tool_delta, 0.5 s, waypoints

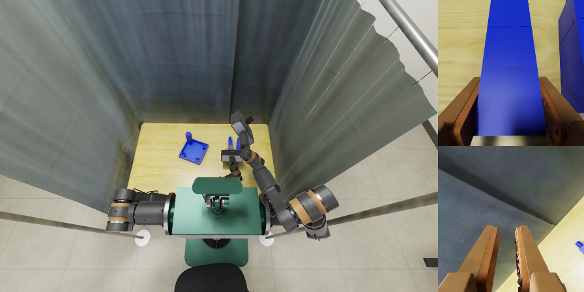R 120 786 592, 3 38 93, 55 77 -33, 10. L 96 1211 627, 0 64 77, 100 1 0, 29. Camera 1233, 1 88 48, 100 -1 0

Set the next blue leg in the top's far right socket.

R500500500500500500501 L524489488496500503494
